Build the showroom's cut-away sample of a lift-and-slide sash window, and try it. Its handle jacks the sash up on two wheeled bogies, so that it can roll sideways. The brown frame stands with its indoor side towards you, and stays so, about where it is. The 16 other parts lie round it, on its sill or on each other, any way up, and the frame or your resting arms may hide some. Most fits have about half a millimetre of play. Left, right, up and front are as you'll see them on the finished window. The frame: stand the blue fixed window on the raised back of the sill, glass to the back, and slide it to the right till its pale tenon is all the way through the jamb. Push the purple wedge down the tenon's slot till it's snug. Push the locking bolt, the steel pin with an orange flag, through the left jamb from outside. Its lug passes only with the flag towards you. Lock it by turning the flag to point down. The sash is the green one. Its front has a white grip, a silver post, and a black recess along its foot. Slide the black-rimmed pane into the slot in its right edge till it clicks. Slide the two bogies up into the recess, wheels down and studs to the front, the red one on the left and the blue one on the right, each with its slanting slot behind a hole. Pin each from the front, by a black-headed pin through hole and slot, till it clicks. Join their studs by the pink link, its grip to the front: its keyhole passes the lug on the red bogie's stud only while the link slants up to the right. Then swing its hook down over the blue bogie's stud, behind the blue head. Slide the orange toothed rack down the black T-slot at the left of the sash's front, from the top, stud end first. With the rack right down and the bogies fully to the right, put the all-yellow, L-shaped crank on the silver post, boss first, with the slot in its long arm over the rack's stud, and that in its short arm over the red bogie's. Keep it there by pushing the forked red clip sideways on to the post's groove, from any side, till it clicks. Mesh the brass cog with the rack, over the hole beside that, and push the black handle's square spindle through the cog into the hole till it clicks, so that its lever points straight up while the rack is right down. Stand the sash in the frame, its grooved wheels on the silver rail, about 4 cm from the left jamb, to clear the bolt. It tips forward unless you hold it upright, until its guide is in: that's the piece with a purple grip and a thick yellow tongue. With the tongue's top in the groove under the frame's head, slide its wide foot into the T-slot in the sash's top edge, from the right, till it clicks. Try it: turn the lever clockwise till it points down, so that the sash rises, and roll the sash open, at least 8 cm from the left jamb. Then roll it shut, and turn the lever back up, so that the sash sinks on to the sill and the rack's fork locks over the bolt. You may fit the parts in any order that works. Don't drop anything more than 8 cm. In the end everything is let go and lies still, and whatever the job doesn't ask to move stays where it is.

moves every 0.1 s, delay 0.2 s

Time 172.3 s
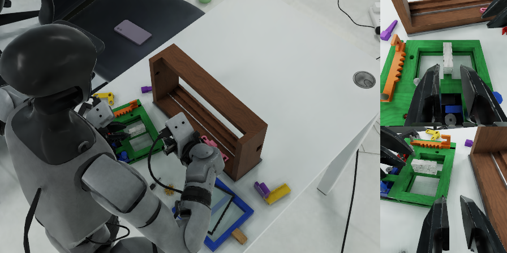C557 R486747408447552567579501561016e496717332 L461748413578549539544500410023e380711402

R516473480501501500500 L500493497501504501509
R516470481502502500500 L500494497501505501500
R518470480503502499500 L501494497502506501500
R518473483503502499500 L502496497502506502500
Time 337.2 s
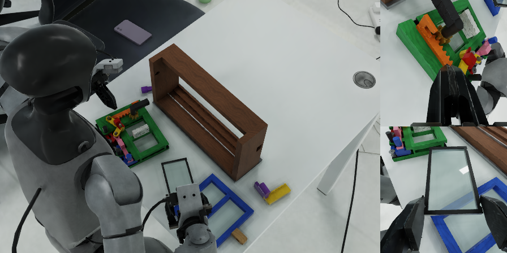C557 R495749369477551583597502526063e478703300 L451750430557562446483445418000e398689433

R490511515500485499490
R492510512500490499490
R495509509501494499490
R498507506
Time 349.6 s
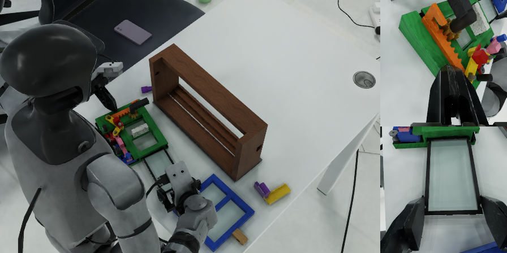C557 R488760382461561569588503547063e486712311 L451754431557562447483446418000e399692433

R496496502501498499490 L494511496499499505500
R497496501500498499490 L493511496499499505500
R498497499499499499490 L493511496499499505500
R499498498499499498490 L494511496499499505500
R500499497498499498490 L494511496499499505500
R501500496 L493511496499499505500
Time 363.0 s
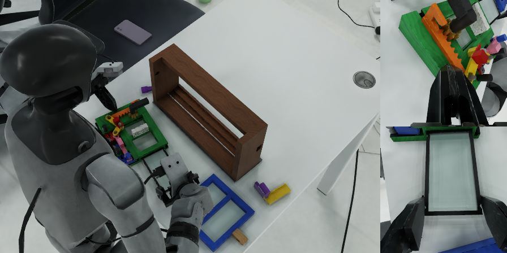C557 R488759382465573559587503548063e489711312 L451754431557562447483446418000e399692433

R493499507 L494511496499499505500
R494498506 L493511496499499505500
R496498503 L494511496499499505500
R496498503 L494511496499499505500
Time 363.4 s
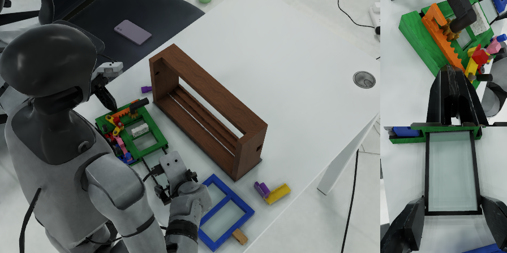C557 R487759383465573558588503548063e489712313 L451754431557562447483446418000e399692433

R496498503 L493511496499499505500
R496498503 L494511496499499505500
R497498502 L494511496499499505500
R498498502 L493511496499499505500
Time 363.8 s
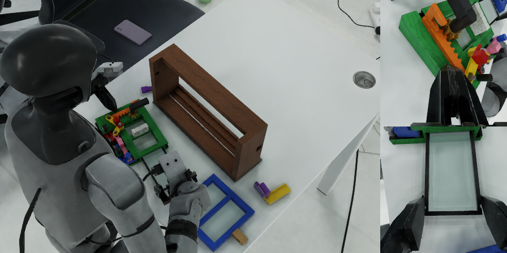C557 R487759383466573558588503548063e489712313 L451754431557562447483446418000e399692433

R498499502 L494511496499499505500
R499499501 L494511496499499505500
R499499501 L493511496499499505500
R498499501 L494511496499499505500
R499499501 L494511496499499505500
L493511496499499505500
L494511496499499505500
L494511496499499505500
L493511496499499505500
R495500508500499500508 L494511496499499505500
R490500515 L494511496499499505500
R487500520 L493511496499499505500
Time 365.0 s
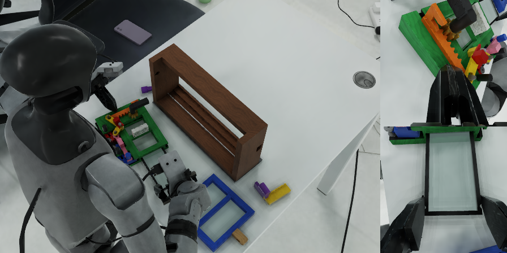C557 R486759383466574558587502548063e489712314 L451754431557562447483446418000e399692433

R491506513495502499500 L494511496499499505500
R491506513495502499500 L494511496499499505500
R492506511495502499500 L493511496499499505500
R495506506496501499500 L493511496499499505500
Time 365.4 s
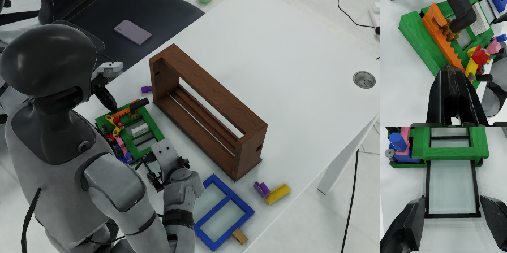C557 R482758392464571560587501550063e490716319 L451754431557562447483446418000e399692433

R497506504496501499500 L494511496499499505500
R497506503496501499500 L493511496499499505500
R498506503496502500500 L493511496499499505500
R498506502496501500500 L494511496499499505500
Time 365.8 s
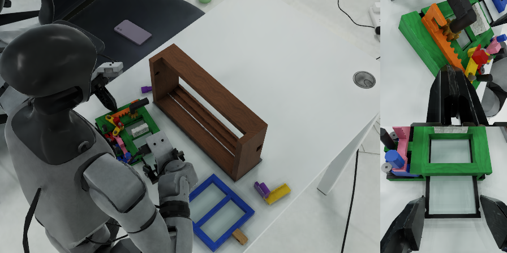C557 R479758397465572560586500550063e490718324 L451754431557562447483446418000e399692433

R499506501496501500500 L494511496499499505500
R500506500496501499500 L493511496499499505500
R500506499496502499500 L493511496499499505500
R500506499496502500500 L494511496499499505500
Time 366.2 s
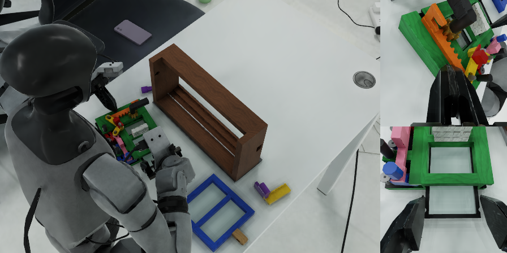C557 R478758399465572560586500550063e490719327 L451754431557562447483446418000e399692433

R500506499496502500500 L493511496499499505500
R501505498496501500500 L493511496499499505500
R502506496496501500500 L493511496499499505500
R503506496496501500500 L494511496499499505500
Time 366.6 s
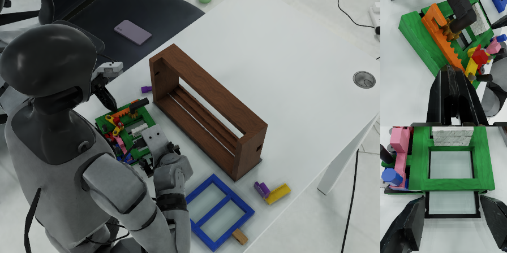C557 R477758400465572560587500550063e490720328 L451754431557562447483446418000e399692433

R503506496496501500500 L493511496499499505500
R503506495496501500500 L493511496499499505500
R503505495496501500500 L493511496499499505500
R502505495497501500500 L494511496499499505500
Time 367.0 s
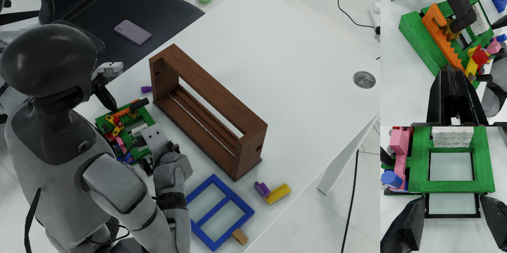C557 R477758401465572560586500550063e490720329 L451754431557562447483446418000e399692433

R502505496497501500500 L493511496499499505500
R502504496 L493511496499499505500
R502504496 L494511496499499505500
R502504497 L493511496499499505500
R502503497 L493511496499499505500
R501503497 L494511496499499505500
R501503497 L493511496499499505500
R501503497 L493511496499499505500
R501502498 L493511496499499505500
R501502498 L493511496499499505500
R501502498 L493511496499499505500
R501502498 L493511496499499505500
R501502498 L494511496499499505500
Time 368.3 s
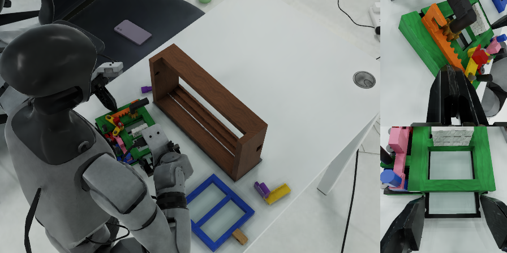C557 R477758401465573559586501550063e490720329 L451754431557562447483446418000e399692433

R501502498 L493511496499499505500
R501502498 L493511496499499505500
R501502498 L494511496499499505500
R501502498 L493511496499499505500
R500501499 L497503498499500502500
R499499501500500500500 L502494500500501499500
R500499501500500500514 L501487500
R499499501501500500509 L501480500
R497492508505498500500 L503483499
R499485506506498500500 L504491498
R501481503506498500500 L503497499
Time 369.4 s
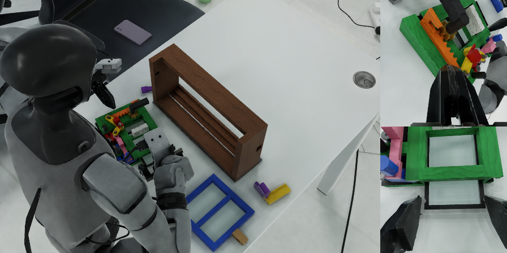C557 R478761398466576555588505548074e490720329 L450751432556564448483447417000e398690433

R502480504507498500500 L502497501
R500481505507498500500 L502497501
R500482505506498500500 L502497501
R500483505506499500500 L502498500
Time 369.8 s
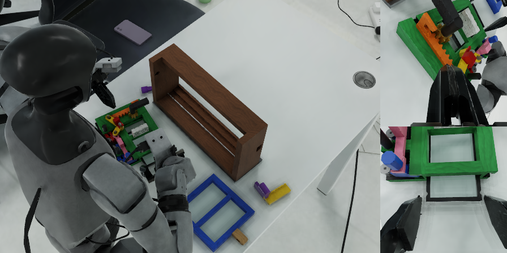C557 R479758396466577555587504549073e491719327 L451749431556563447483446418000e398689433

R500484506506499500500
R500484506507499500500
R500485506507498500500
R500485506506498500500
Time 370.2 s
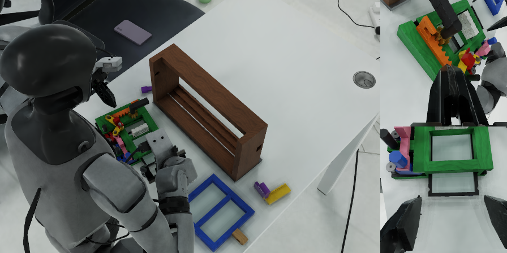C557 R479756394466576555587504548073e491718326 L451749431557563447483446418000e398689433

R499484507507498500500
R499486508506498500500
R499488509506498500500
R498490509506498500500
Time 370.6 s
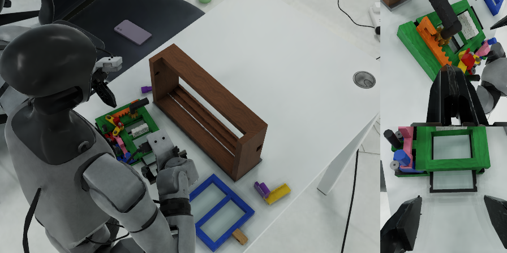C557 R480755393465576555587505549073e492717325 L451749431557563447483446418000e398689433

R499490510506499499500
R499490510506499499500
R499490510506499499500
R499491508506499499500
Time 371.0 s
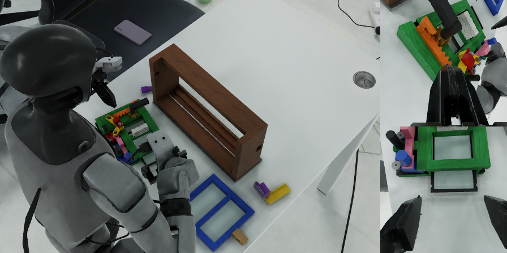C557 R480754393465576555587505549073e492717324 L451749431557563447483446418000e398689433

R499494506504499500500
R499496503
hold
hold
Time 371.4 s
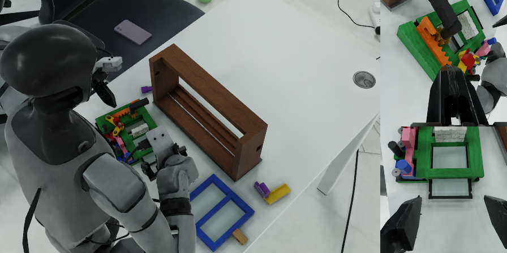C557 R480752395465574558587502550073e492717325 L451749431557563447483446418000e398689433

hold
R500493500500494496481
R500486499500488493481
R499487498499483490490
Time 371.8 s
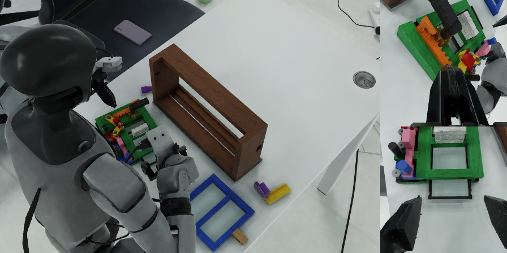C557 R480752396465573558586501550068e493717325 L451749431557563447483446418000e398689433

R498492496498482489500
R498495497498481489500
R499497498498481488500
R499498499499481488500
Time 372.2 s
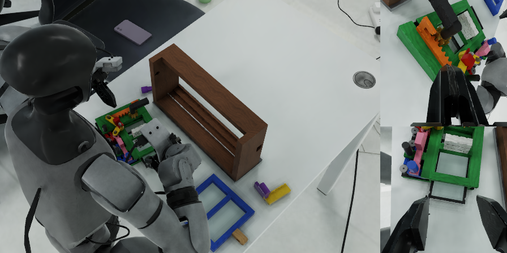C557 R480746396463577551574492567055e500713329 L451749431557563447483446418000e398689433

R500499499499482488500
R501500499498482488500
R501500500498482487500
R502502500499481487500
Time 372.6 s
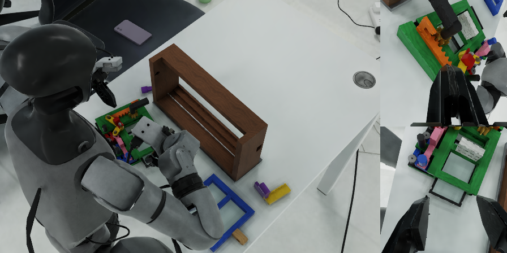C557 R479744396462583541554484583055e505708334 L451749431557563447483446418000e398689433

R503502500499482487500
R503502501499482487500
R503502502499482487500
R503503502499482487500
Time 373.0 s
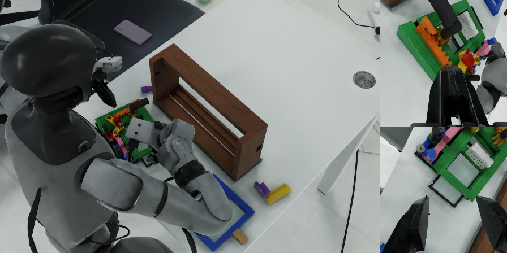C557 R478743397466589531530479593055e509704340 L451749431557563447483446418000e398689433

R503503502499482487500
R503503503500482487500
R503503504500482487500
R503503504500481487500
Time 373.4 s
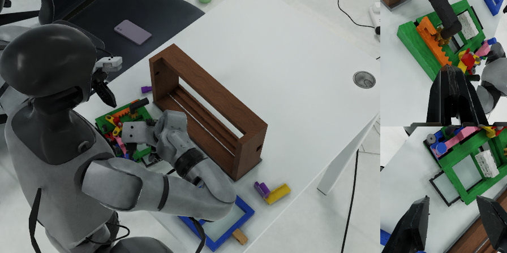C557 R477743398472593523504477597055e511700346 L451749431557563447483446418000e398689433

R504504504500481487500
R504505504500482487500
R504506504500482486500
R505507504500486489500
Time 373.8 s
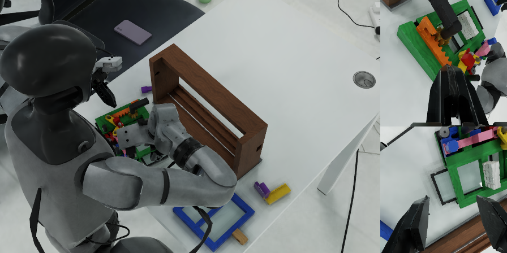C557 R477744398480597516477479595055e511697351 L451749431557563447483446418000e398689433

R506508504501491492500
R506507504501495494500
R505505506502496495500
R505504506502496495500
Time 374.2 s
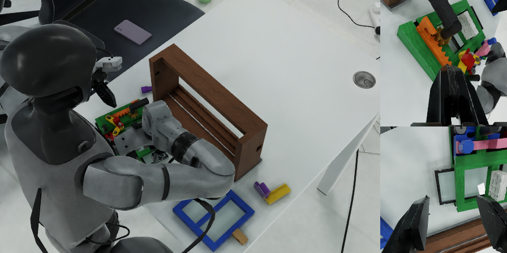C557 R476747398488599512459484590055e511696355 L451749431557563447483446418000e398689433

R505504506501496495500e500493508
R504503506501497496500e500493508
R504502504
R503502502
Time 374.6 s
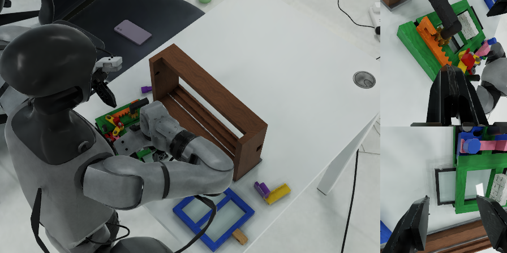C557 R477748399492599512453485587055e510696357 L451749431557563447483446418000e398689433

R504500503
R504499504
R504499504
R503499503
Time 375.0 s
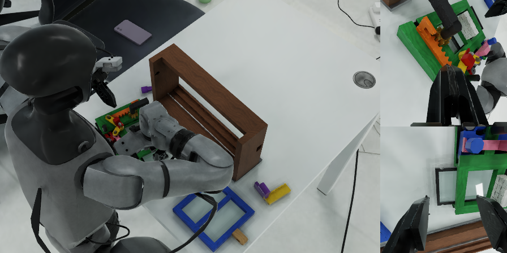C557 R477749399492599512451486586055e510695358 L451749431557563447483446418000e398689433

R502499502
R501499502
R501499502
R501499502
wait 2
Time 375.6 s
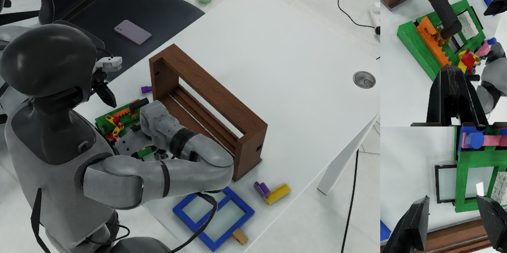C557 R477749400493599512452486587055e510695358 L451749431557563447483446418000e398689433

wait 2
R499509501
R498516501
R498517499
R500516498
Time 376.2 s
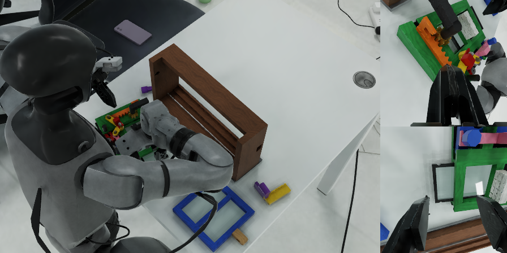C557 R477750401493599513453485587055e510695358 L451749431557563447483446418000e398689433

R500514499
R499511498
R499509498
R499508498
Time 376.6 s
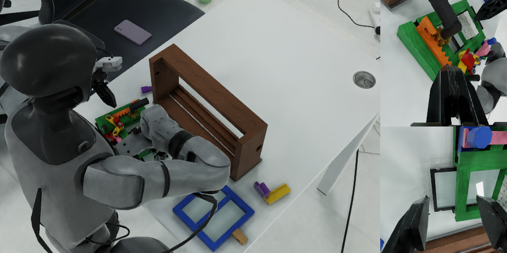C557 R477754401493599513453485587055e509698359 L451749431557563447483446418000e398689433

R498507498499499500489
R499505497499499500489
R499503496499499500494
R499503496
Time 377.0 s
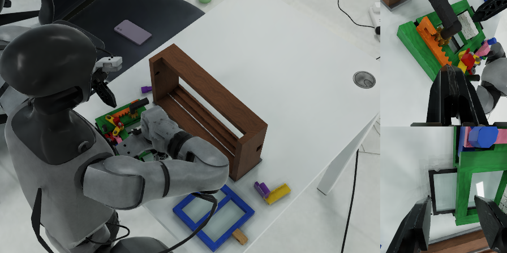C557 R477756402493599513453485587047e509698359 L451749431557563447483446418000e398689433

R499503497
R499503497
R498502499501500501494
R498501501502500501494
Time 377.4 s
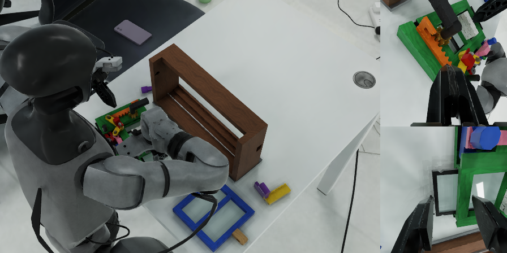C557 R477757401493599513453485587044e508698359 L451749431557563447483446418000e398689433

R498500502504500502491
R498500503504500502493
R498500503505500503491
R498500503505500503493
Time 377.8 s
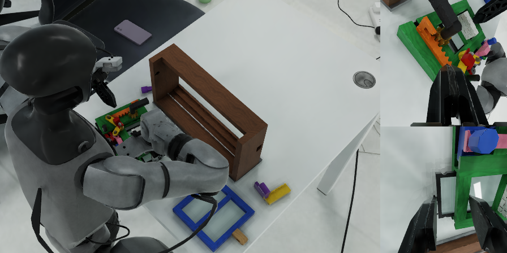C557 R476757402491598516453482586035e509699358 L451749431557563447483446418000e398689433

R498500503507500504491
R498499504508500505493
R498499504510500506491
R498499504511500507494
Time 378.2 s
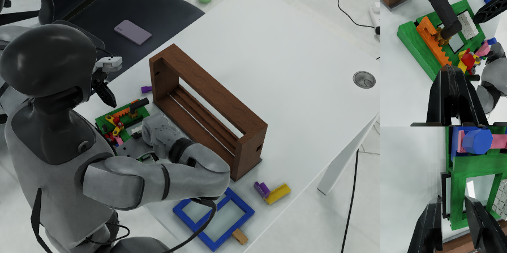C557 R475757403487596524454473584024e509700356 L451749431557563447483446418000e398689433

R499500502507500505492
R499500501503500502494
hold
hold
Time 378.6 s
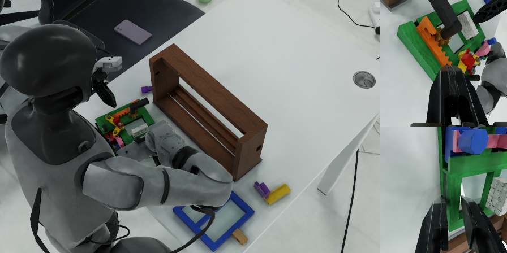C557 R475757404481592534456461581017e510700352 L451749431557563447483446418000e398689433

hold
R500500500500500500483
hold
hold
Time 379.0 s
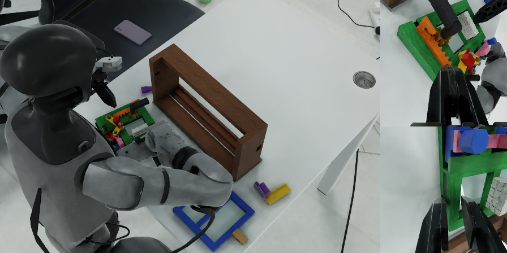C557 R475757404481592534455461581017e510700352 L451749431557563447483446418000e398689433

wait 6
R500500500500500500514
R500500500500500500507
R501493498
R503487496
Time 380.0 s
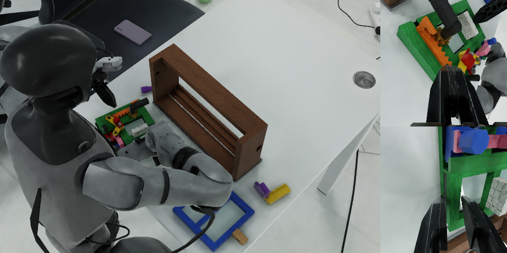C557 R475757404481592534456461581022e510700351 L451749431557563447483446418000e398689433

R503479493
R504474493
R501481495
R499490499
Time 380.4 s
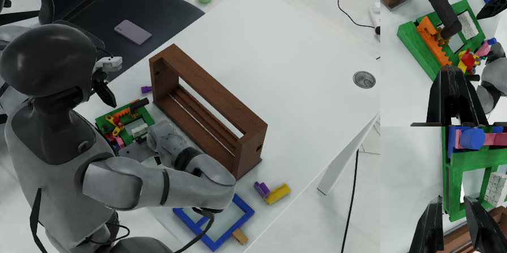C557 R476753402482592534455462581024e511698349 L451749431557563447483446418000e398689433

R498496501
R500497501
R500498501
R500498501
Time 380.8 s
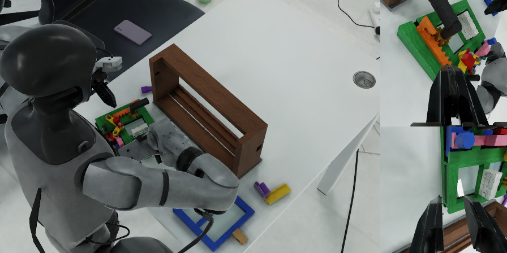C557 R477750401482592534456461581024e512696348 L451749431557563447483446418000e398689433

hold
hold
hold
hold
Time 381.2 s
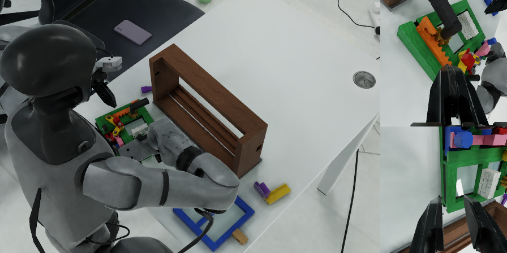C557 R477749402482592534455461581024e513696348 L451749431557563447483446418000e398689433

R511491490496498499508
R522482480492495499508
R527483473490493499505
R523488471489492501500
R522494474489493501500
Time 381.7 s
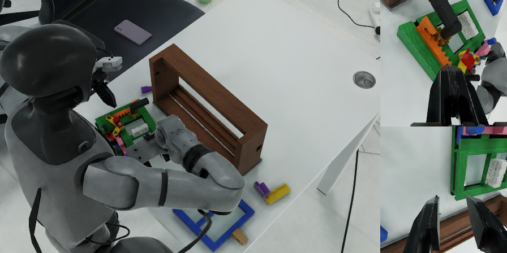C557 R483745397483594529453467582031e514691345 L451749431557563447483446418000e398689433

R525497475489494501500
R527499474489494501500
R527500475490495500500
R527502473489494500500
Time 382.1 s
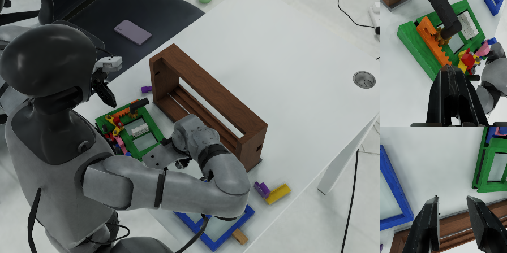C557 R492743388481597516446477581031e516683339 L451749431557563447483446418000e398689433

R529503471488494500500
R529503473489495500500e499501495
R527505474489496500500e500505497
R525505478491496500500
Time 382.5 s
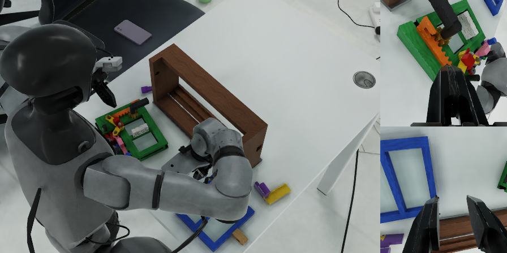C557 R501743379481598502439487578031e516680337 L451749431557563447483446418000e398689433

R523505481492496499500
R520505483493497499500
R513504488495498499500
R511506490496499499500
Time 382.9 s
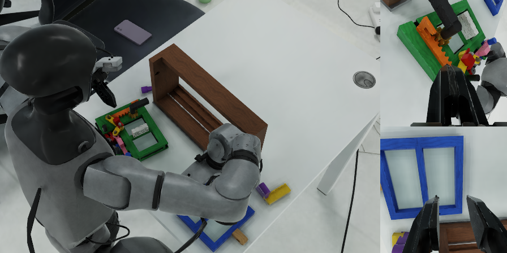C557 R508744372481598491435494576031e516681336 L451749431557563447483446418000e398689433

R509508491496499499500
R509509491496500499500
R507509490496500500500
R506508491496500500500
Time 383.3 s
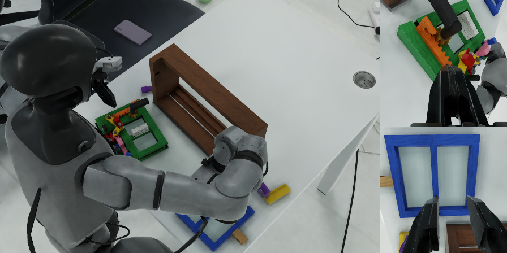C557 R512746369482598487433498574031e516682338 L451749431557563447483446418000e398689433

R506507492497500500500
R505506492497500500500
R505506492497501500500
R505506493497501500500
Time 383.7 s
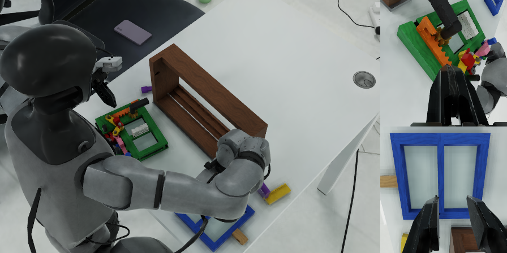C557 R513748368483597485432499573031e516683339 L451749431557563447483446418000e398689433

R504505493
R503504494
R501503495
R502503495
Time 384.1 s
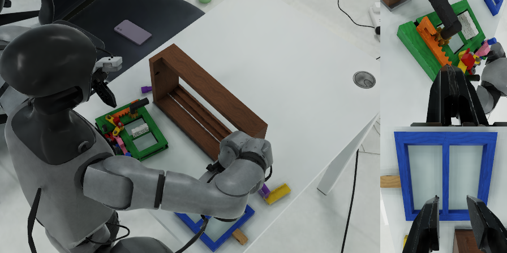C557 R514749367483597483431500573031e516684339 L451749431557563447483446418000e398689433

R501502496
R501502496
R501502496
R500501498
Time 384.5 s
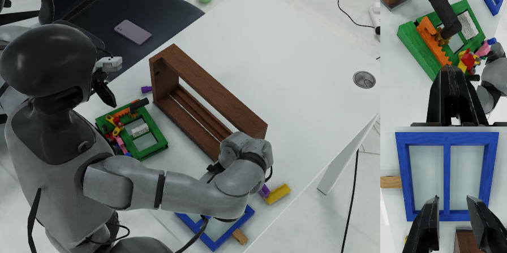C557 R514749366483597483432501573031e516684339 L451749431557563447483446418000e398689433

hold
hold
hold
hold
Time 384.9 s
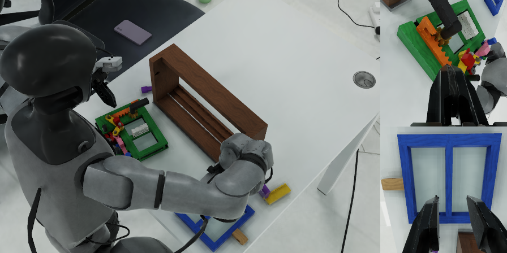C557 R514749365482597482432501573031e516684339 L451749431557563447483446418000e398689433

R499508499
R498515497
R500517496
R502513499
R501511500
R501509500
